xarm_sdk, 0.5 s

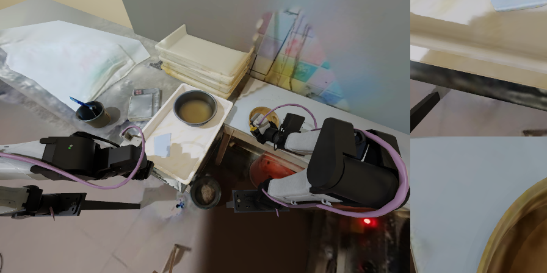R 319 -424 33, 70 38 -61, 65 -69 32, 10. L 127 69 110, 33 -2 -94, -26 -96 -7, 88. Camera -24 -175 609, 46 -2 -89, -2 -100 1
right.set_servo_cartesian([319.0, -424.3, 33.1, 151.9, -46.4, 64.7])
right.set_gripper_position(87)
left.set_servo_cartesian([126.9, 68.7, 110.3, -175.6, -19.1, -16.8])
left.set_gripper_position(795)

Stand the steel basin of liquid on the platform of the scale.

right.set_servo_cartesian([316.5, -424.2, 59.2, 153.1, -46.2, 63.9])
right.set_gripper_position(395)
left.set_servo_cartesian([169.5, 29.0, 130.4, -178.6, -22.2, -36.8])
left.set_gripper_position(686)
